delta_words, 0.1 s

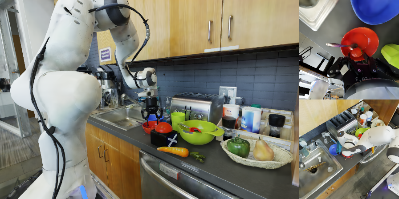R 7 324 853, 2 97 -24, 99 0 11, 56. Camera 382, -1 19 98, 100 4 0

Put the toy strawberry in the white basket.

R right 6 down 29 near 5 cw 1 close 1
